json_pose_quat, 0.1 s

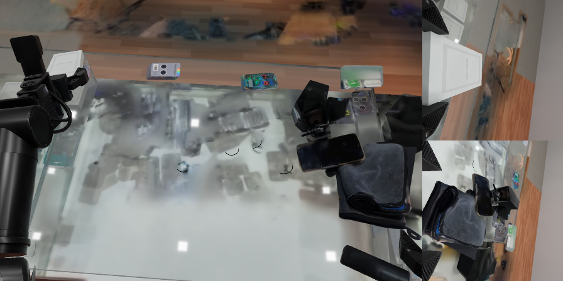R 372 -344 177, 79 18 -58, 25 -97 3, 103. L 731 450 102, 78 25 -57, 30 -95 0, 91. Camera 164 27 804, 49 3 -87, 7 -100 0
{"right": {"position": [0.372, -0.344, 0.177], "rotation": [0.043, -0.880, -0.119, -0.457], "gripper": 0.103}, "left": {"position": [0.731, 0.450, 0.102], "rotation": [0.072, -0.875, -0.134, -0.459], "gripper": 0.091}}

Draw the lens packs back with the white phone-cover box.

{"left": {"position": [0.727, 0.447, 0.091], "rotation": [0.068, -0.881, -0.135, -0.448], "gripper": 0.051}}
